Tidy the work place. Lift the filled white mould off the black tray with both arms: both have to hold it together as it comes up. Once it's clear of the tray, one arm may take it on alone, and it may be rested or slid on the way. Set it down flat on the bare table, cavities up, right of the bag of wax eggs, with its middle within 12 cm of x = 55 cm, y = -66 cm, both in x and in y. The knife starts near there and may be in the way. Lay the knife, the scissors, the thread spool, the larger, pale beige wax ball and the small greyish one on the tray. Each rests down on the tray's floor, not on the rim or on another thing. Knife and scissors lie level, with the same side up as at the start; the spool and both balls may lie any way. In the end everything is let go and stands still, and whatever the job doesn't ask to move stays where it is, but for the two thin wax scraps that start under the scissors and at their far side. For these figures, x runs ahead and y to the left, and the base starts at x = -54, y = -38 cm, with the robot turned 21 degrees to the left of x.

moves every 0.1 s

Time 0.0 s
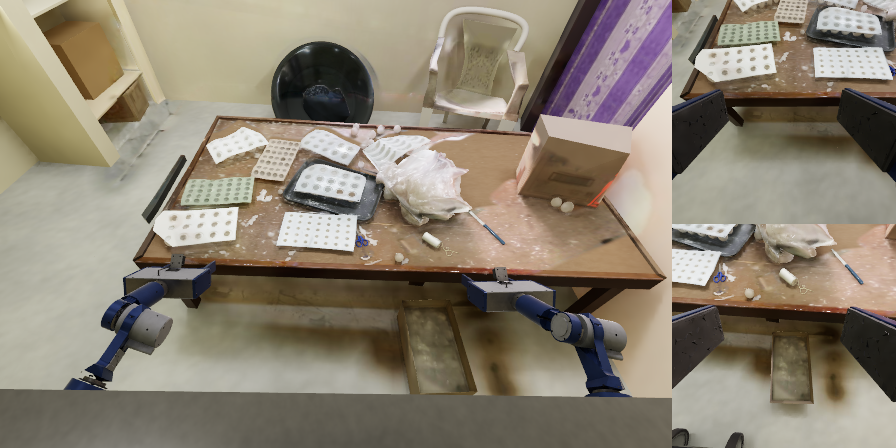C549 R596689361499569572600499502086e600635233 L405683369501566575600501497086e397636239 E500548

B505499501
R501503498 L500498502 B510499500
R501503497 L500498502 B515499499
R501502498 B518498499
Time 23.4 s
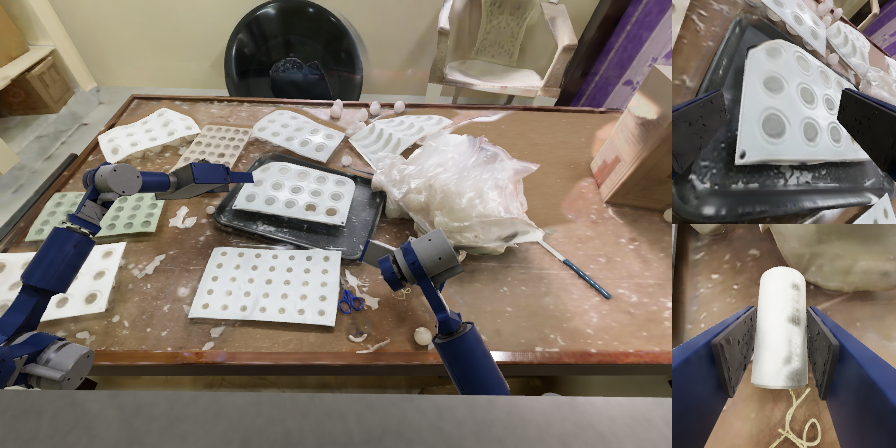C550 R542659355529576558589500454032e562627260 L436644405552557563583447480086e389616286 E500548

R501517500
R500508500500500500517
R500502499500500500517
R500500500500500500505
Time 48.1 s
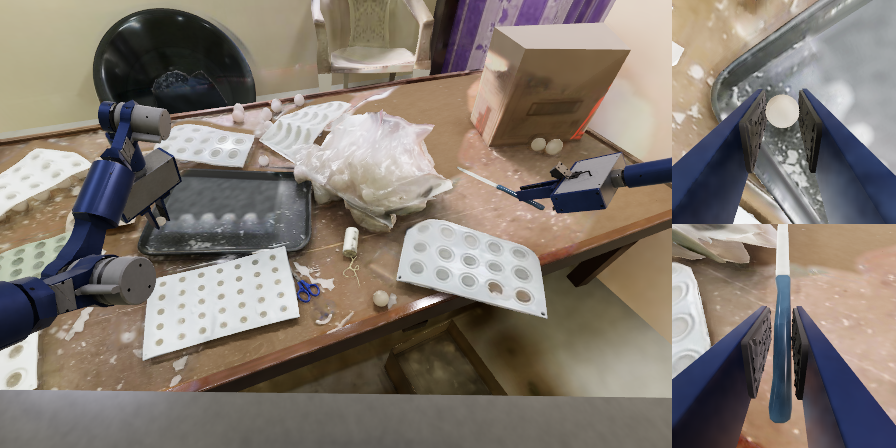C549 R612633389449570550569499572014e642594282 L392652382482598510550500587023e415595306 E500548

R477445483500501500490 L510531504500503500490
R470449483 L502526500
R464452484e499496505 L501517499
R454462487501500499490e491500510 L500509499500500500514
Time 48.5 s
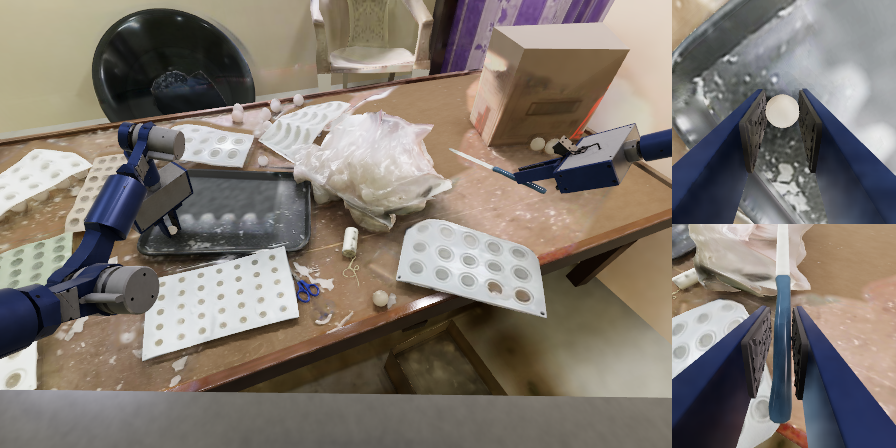C549 R597612382449570550570501571014e644592282 L394662382482598510551500586027e416597304 E500548

R447470490 L500502500500500500514
R441481491500501500490 L500501500500500500505
R438490494
R436496495501501500490 L501487499
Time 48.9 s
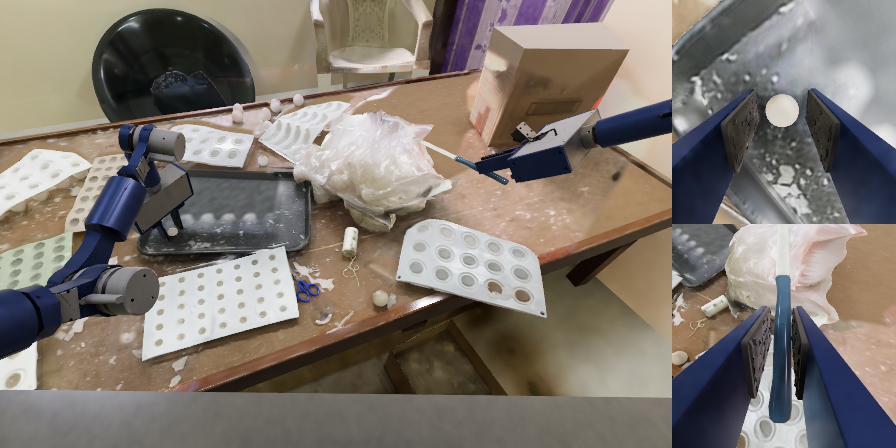C549 R575605379450571550572501570014e637593288 L394662382482598510551500586036e416597304 E500548

R435498495 L503473498
R435499495500501499490 L499469483
R436498496 L496470468
R435497496501501500490 L492478453
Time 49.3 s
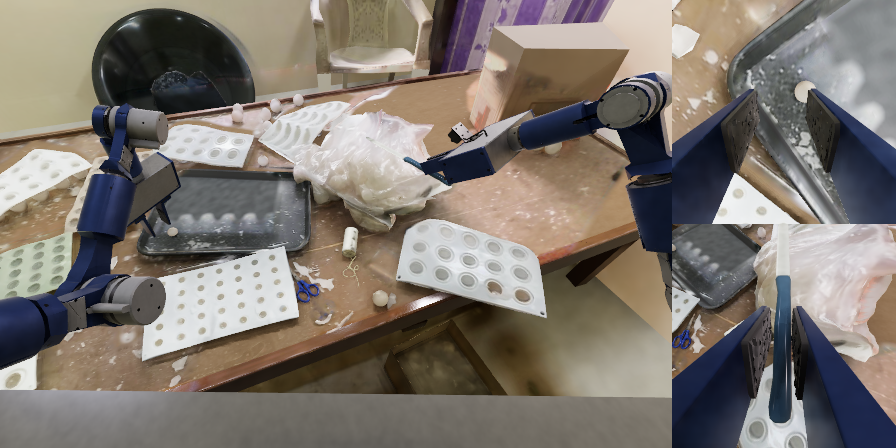C549 R544604377452571552574500567014e619594297 L393648372482598511551500586036e418602300 E500548

R435498495 L489485442
R434498494 L488488440
R435498495500501500490e446500510 L488487442
R435498495e444498507 L492491457
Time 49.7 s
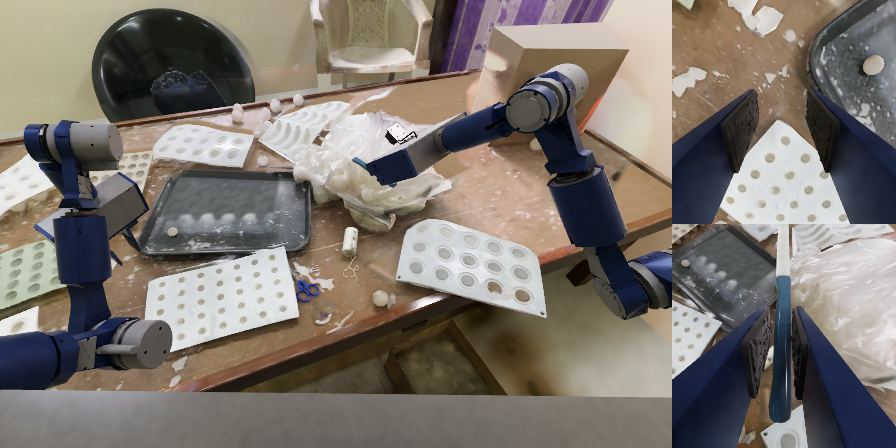C549 R516604376453571553575500566014e598594303 L387641348483598511551500586036e419612291 E500548

R434498494500501501490 L494494470
R435503496 L497497485
R436508497500501500490 L499500497
R443523501
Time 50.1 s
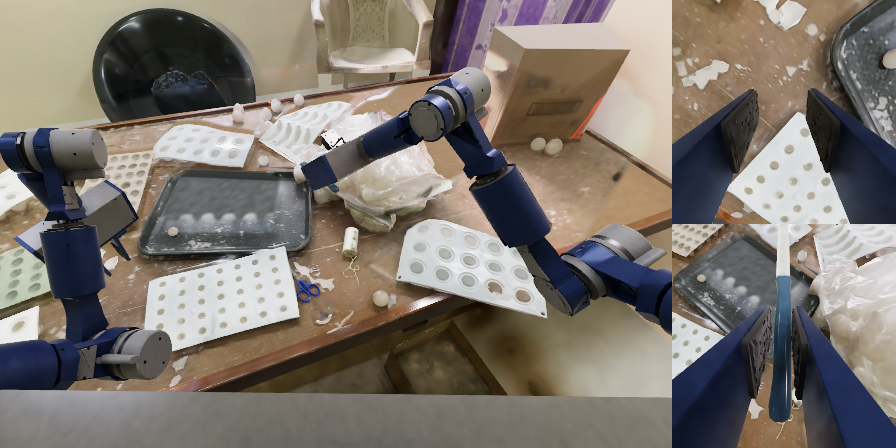C549 R488607376454570554576500564014e577591303 L386640342483598510551500586036e419614289 E500548

R448534504
R462546509500501500490
R471554511
R479559513
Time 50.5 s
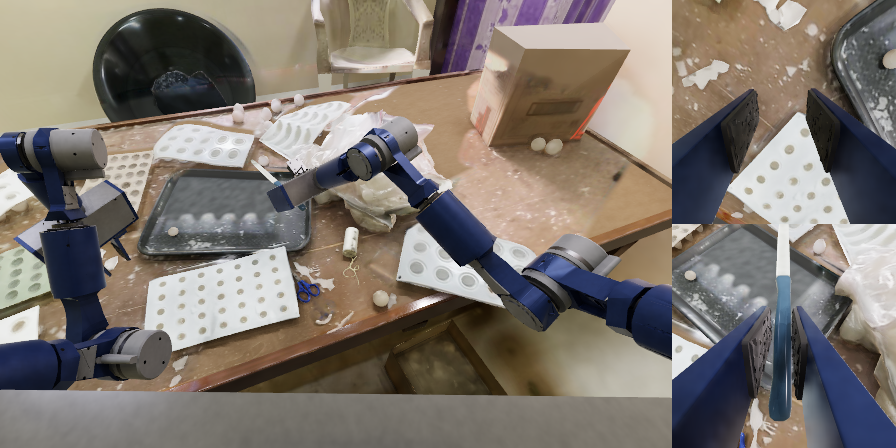C549 R473627381455570555577500563014e565592298 L386640342483598510551500586036e419614289 E500548

R483560513
R487554511
R489548508e480497492
R493539504e484498493
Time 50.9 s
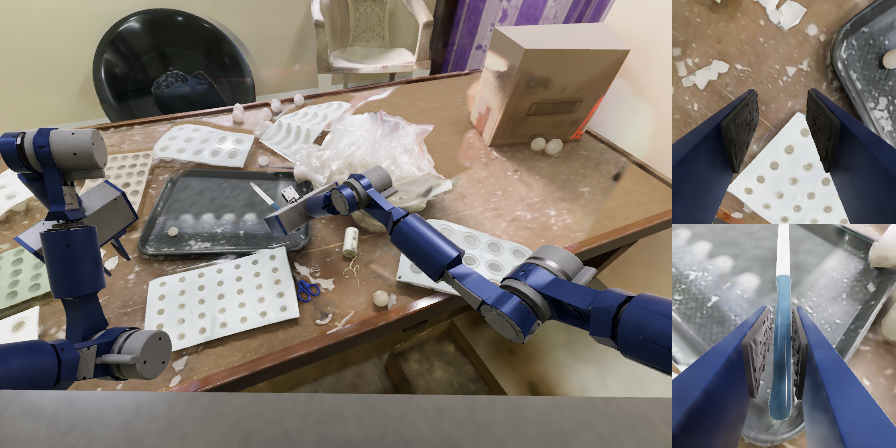C549 R468650385455570555577500564014e557592295 L386640342483598510551500586036e419614289 E500548

R497533500
R499523500
R499515499
R500507500500500500514
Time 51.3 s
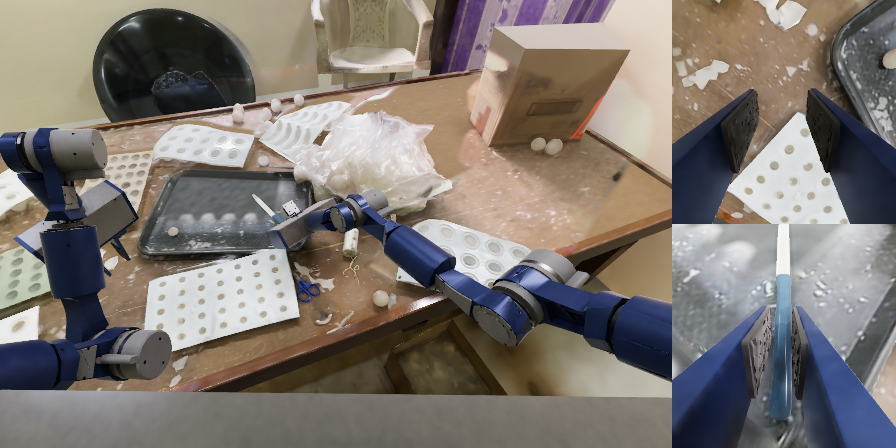C549 R467659385455570555577500564014e555592294 L386640342483598510551500586036e419614289 E500548

R500502500500500500514
R500501500500500500505
hold
hold
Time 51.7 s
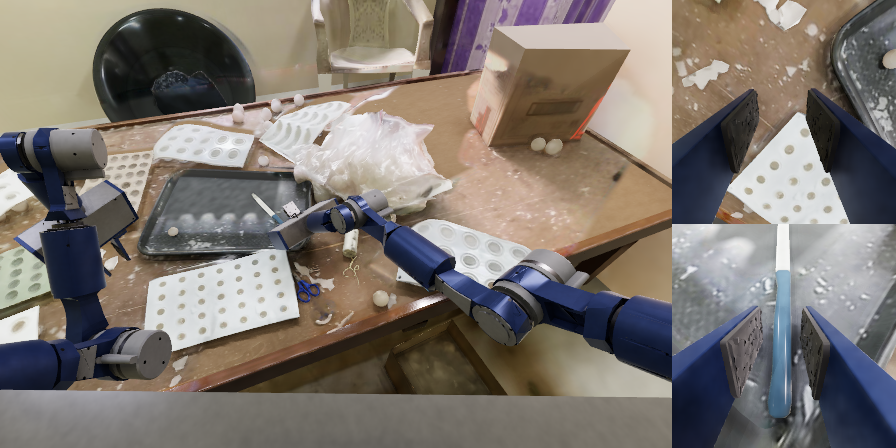C549 R468660385455571555577500564027e555593294 L386640342483598510551500586036e419614289 E500548

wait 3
R504487494
R509475489
R523473483500507500518
R535474478499515500518
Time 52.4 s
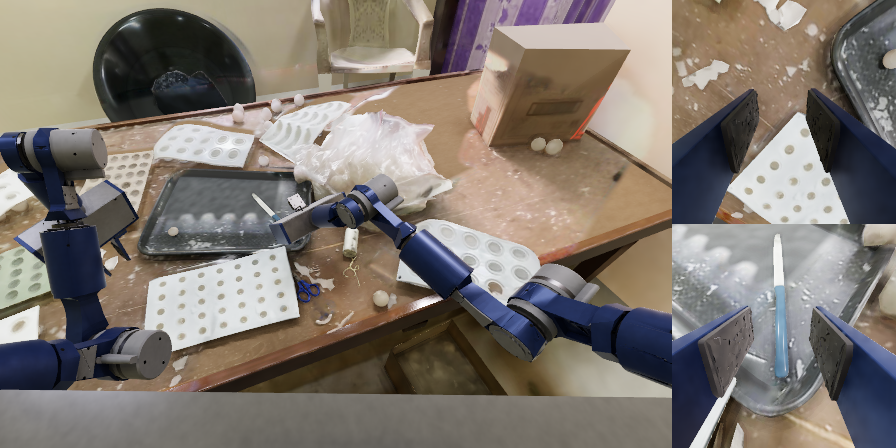C549 R474648380459570558582502557042e563601291 L386640342483598510551500586036e419614289 E500548

R547478473500521499536
R555482470499526499532
R558489468499528499519e502527471
R558496467499529499510e496524469
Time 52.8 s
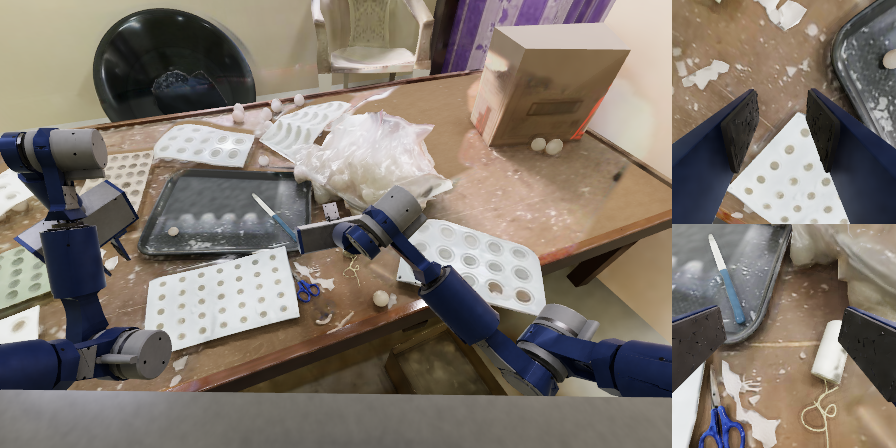C549 R498642366485571568598501519084e567613282 L386640342483598510551500586036e419614289 E500548

R558504466498530500500
R558506467499529500500
R558509467499529499500
R557509467498530500500
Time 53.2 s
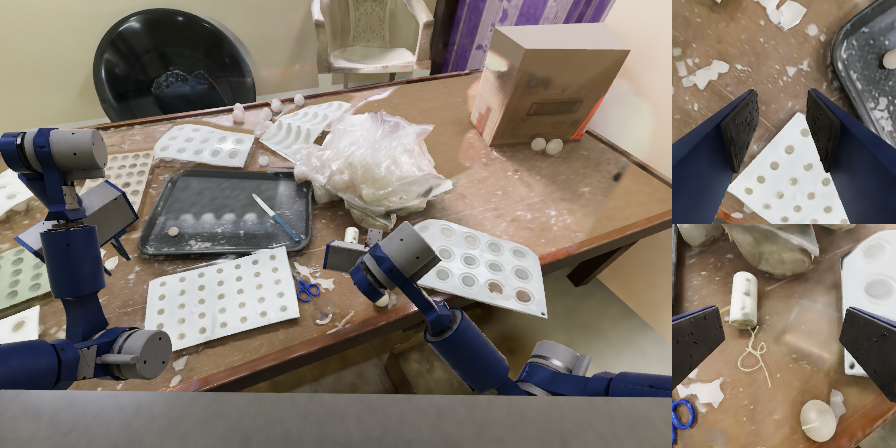C549 R524645352517573566596502474085e567620271 L386640342483598510551500586036e419614289 E500548

R556509467498529500500
R555508467499528499500
R542506475499521500500e498508483
R529505483499514500500e498506486
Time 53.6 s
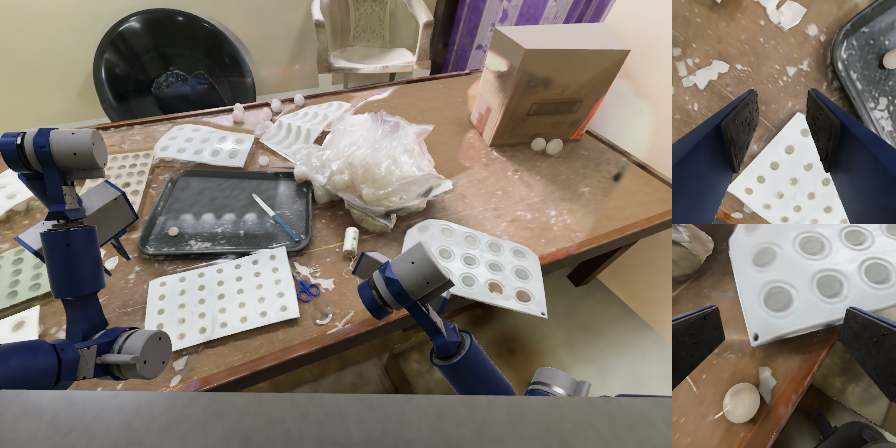C549 R544647339539574555581501441085e566623264 L386640342483598510551500586036e419614289 E500548

R514503491500507500500
R503501498
hold
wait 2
R502513503500501500500 L514502502502504501500
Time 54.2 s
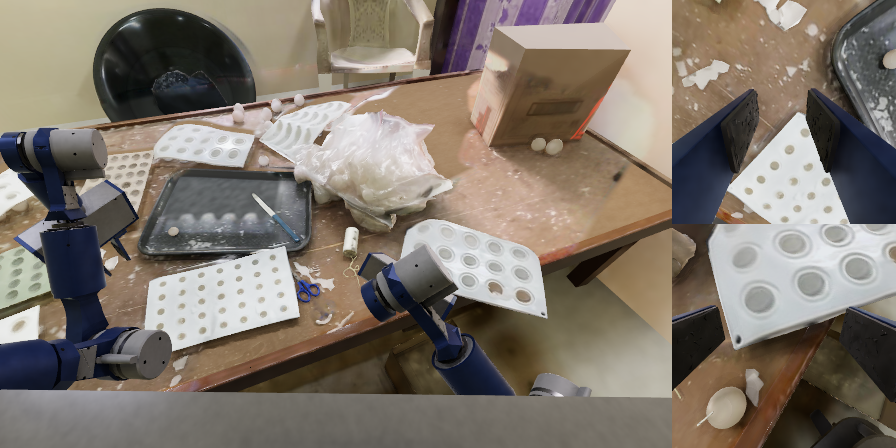C549 R546649338541574553578501438085e567624263 L387640342482598511552500585036e420615288 E500548

R504525507 L528502505504508502500
R506525509499501499500 L546504508506512503500
R507521510 L558505510508515504500
R508513511 L562506510509516504505
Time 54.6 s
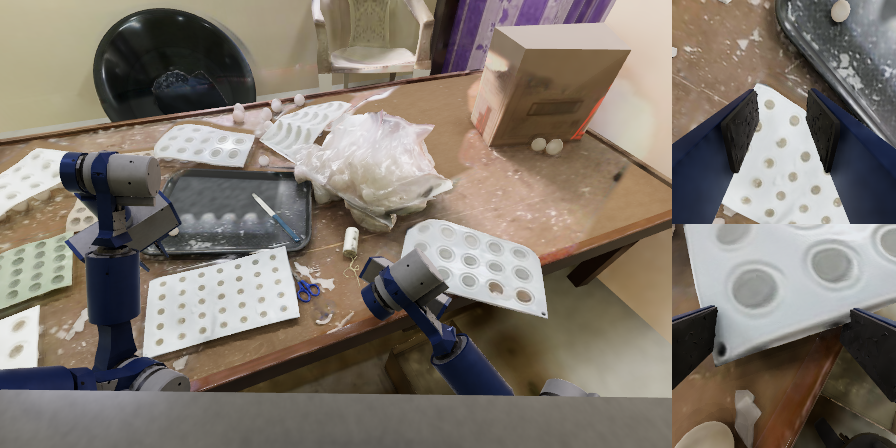C549 R547657342541574553578501438085e569625262 L405641346481595523566495575036e428619281 E500548

R511507510 L563506510509516504505
R512503509 L564506510509516504500
R513502508500499500500 L563506510509516504500
R521501503500494500500 L563506509508517505505
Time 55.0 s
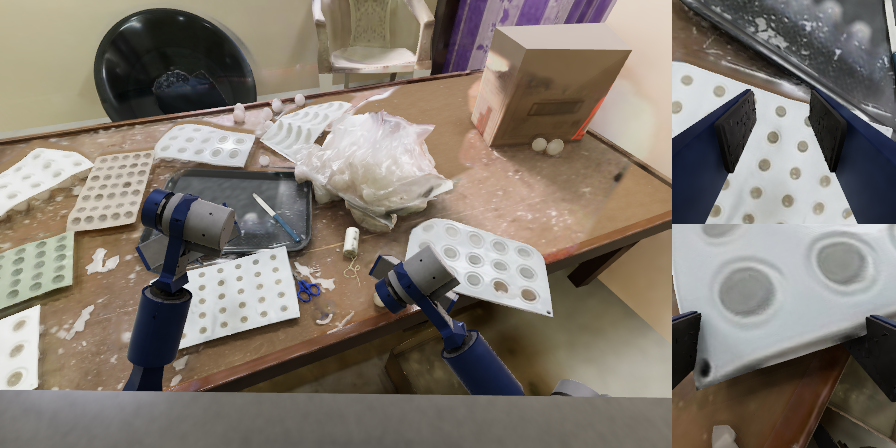C549 R553660345540575553579500439086e575626262 L436643351483589543584490553042e437623268 E500548

R528500498500490500500 L563506509508517505505
R532500498500489500500 L563505511509516504500
R534500500501489499500 L564505511509516504500
R534500503501489499500 L563505510509517505505
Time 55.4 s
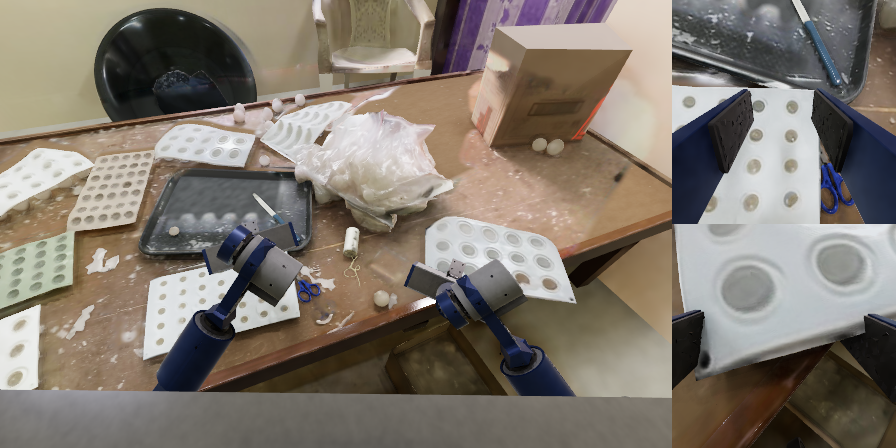C549 R566660344530575559589500454086e594630258 L464645356490581558595491528047e440625263 E500548

R534501504500488500500 L563505510509517505505
R534501506500489500500 L562504511509516504500
R534500507500489499500e547494489 L563504511509516504500e513496497
R534499508500489499500e547490489 L562504511509516504505e516494497
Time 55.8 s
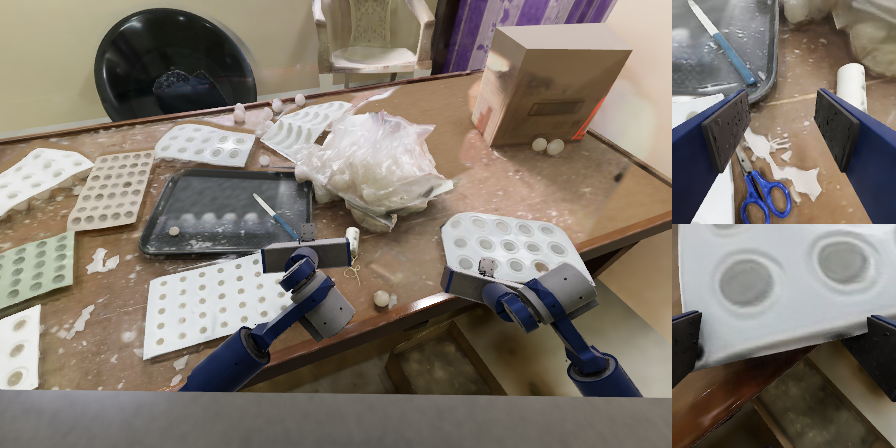C549 R579660346521575563595500468086e612629254 L488647360500572569600495506050e442624262 E500548

R533500509500489500500 L560503510509516504505
R533501511500489499500 L545503507507512504500
R533500513501489499500 L531502505504508502500
R531500514500489500500 L515500503502503501500e512496492
